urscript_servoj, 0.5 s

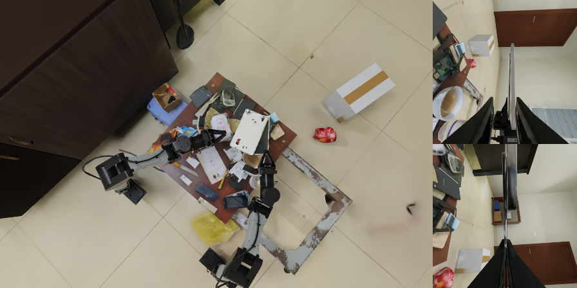R joints 13 111 67 44 -27 -90, 527 -114 244, 77 63 -1, 1 1 100, 3. L joints -23 104 55 47 8 -91, 477 79 232, 86 -51 -4, 4 -1 100, 32. Camera 302 -34 1282, 12 10 -99, 64 -77 0
servoj([0.2240, 1.9437, 1.1641, 0.7653, -0.4685, -1.5716]) # right
rq_move(248) # right
servoj([-0.4017, 1.8102, 0.9554, 0.8170, 0.1333, -1.5826]) # left
rq_move(173) # left

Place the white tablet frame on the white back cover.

servoj([0.2240, 1.9437, 1.1641, 0.7653, -0.4685, -1.5685]) # right
rq_move(255) # right
servoj([-0.1617, 2.1686, 1.5158, 0.6376, 1.0900, -1.5639]) # left
rq_move(171) # left
